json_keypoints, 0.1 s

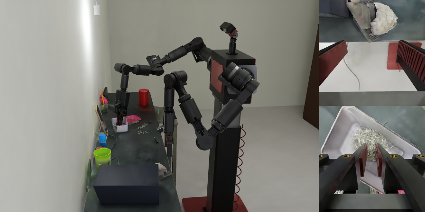R 626 -93 41, 16 14 -98, 65 -76 0, 15. L 376 471 121, 1 2 -100, -1 -100 -2, 86. Camera 548 1776 839, -9 -93 -34, -100 10 0
{"right": {"points": [607.3, -109.8, 158.3, 615.0, -80.2, 41.0, 637.8, -106.7, 41.0]}, "left": {"points": [374.5, 468.9, 241.4, 375.5, 417.9, 120.6, 376.4, 523.5, 122.2]}}

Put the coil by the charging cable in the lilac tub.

{"right": {"points": [607.3, -109.8, 158.3, 613.5, -78.4, 41.0, 639.4, -108.5, 41.0]}, "left": {"points": [374.5, 468.7, 241.2, 375.3, 417.6, 120.4, 376.3, 523.2, 121.9]}}
